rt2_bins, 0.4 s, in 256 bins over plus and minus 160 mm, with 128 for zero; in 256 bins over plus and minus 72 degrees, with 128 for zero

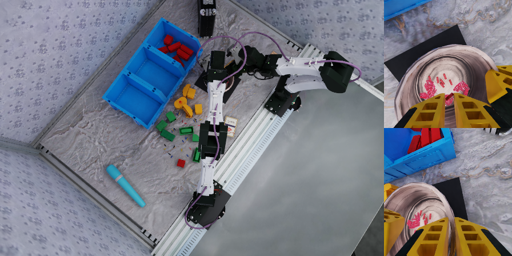R 274 -238 65, 67 18 -71, -6 -95 -30, 6. L 284 -162 78, 15 -34 -93, -38 -89 26, 10. Camera 87 285 1290, 11 -16 -98, -79 -61 1

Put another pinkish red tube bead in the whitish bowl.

0 128 128 128 128 128 127 250 119 155 135 132 128 135 197
